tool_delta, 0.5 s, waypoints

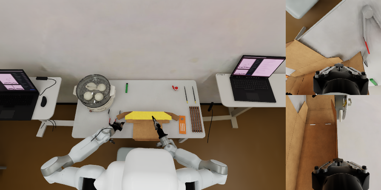R 84 1268 401, -42 0 91, 1 -100 0, 3. L -161 1352 373, 44 74 50, -79 6 61, 0. Camera 1413, 0 90 43, 100 0 0

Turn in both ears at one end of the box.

R500500500500500500497 L500511505499499508500
